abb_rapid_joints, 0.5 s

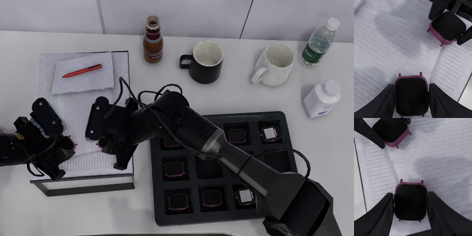R joints 50 112 -106 15 59 -37, 271 121 180, 9 51 -85, 99 -13 3, 38. L joints -2 66 -51 -26 59 58, 256 218 174, 35 -40 -85, -77 -63 -2, 38. Camera -14 21 933, 41 -5 -91, 1 -100 6
T_ROB_R: MoveAbsJ [50.5,112.3,-105.8,14.7,59.3,-37.0], vmax, fine, tool0;
T_ROB_R: g_MoveTo 38.0;
T_ROB_L: MoveAbsJ [-1.6,65.5,-51.0,-26.2,59.0,58.1], vmax, fine, tool0;
T_ROB_L: g_MoveTo 38.1;

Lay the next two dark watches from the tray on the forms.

T_ROB_R: MoveAbsJ [50.5,112.7,-105.0,15.7,59.1,-37.6], vmax, fine, tool0;
T_ROB_R: g_MoveTo 27.4;
T_ROB_L: MoveAbsJ [-1.8,66.4,-50.2,-27.1,58.1,58.5], vmax, fine, tool0;
T_ROB_L: g_MoveTo 28.2;
